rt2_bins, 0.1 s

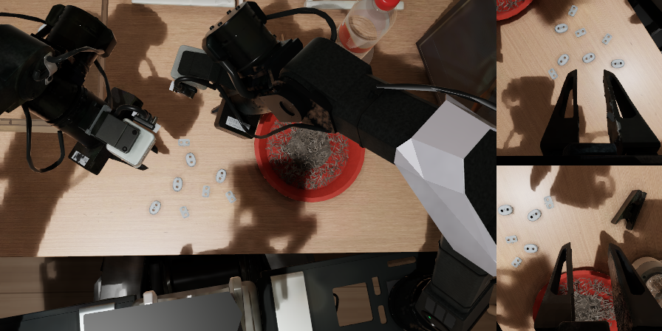R 315 -63 132, 16 35 -92, 91 -42 -1, 28. L 251 47 146, -41 -52 -75, -78 62 0, 21. Camera 149 -19 850, 10 -9 -99, -14 -99 8

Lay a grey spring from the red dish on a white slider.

0 126 119 124 122 131 126 188 124 120 123 128 128 123 205
